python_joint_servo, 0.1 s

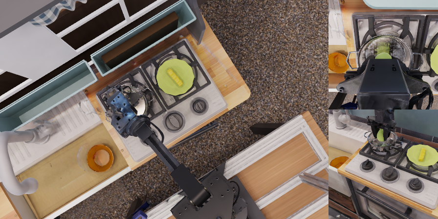R joints 11 19 9 0 61 9, 342 71 58, 0 -1 -100, 2 -100 1, 30. Camera 255 13 874, 4 -2 -100, -51 -86 0
arm.servo_j([0.194, 0.333, 0.162, 0.006, 1.064, 0.159])
arm.gripper.move(0.030)

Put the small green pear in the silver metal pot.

arm.servo_j([0.191, 0.359, 0.167, 0.006, 1.056, 0.161])
arm.gripper.move(0.020)
